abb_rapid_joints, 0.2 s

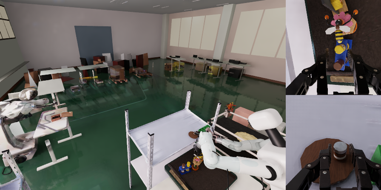R joints 66 -71 -72 76 -40 42 6, 700 -60 335, 95 21 -22, 22 -97 3, 31. L joints -108 50 72 -83 -85 -77 147, 499 157 302, 30 -32 -90, -94 8 -34, 33. Camera -117 1122 1421, 79 -45 -42, -49 -87 0
T_ROB_R: MoveAbsJ [65.6,-71.0,-72.4,76.1,-40.2,41.8,5.6], vmax, fine, tool0;
T_ROB_R: g_MoveTo 30.7;
T_ROB_L: MoveAbsJ [-107.8,49.5,72.2,-82.5,-85.0,-76.7,147.0], vmax, fine, tool0;
T_ROB_L: g_MoveTo 33.1;

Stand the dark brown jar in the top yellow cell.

T_ROB_R: MoveAbsJ [66.0,-71.4,-72.3,74.7,-40.5,41.0,6.1], vmax, fine, tool0;
T_ROB_R: g_MoveTo 0.0;
T_ROB_L: g_MoveTo 33.2;
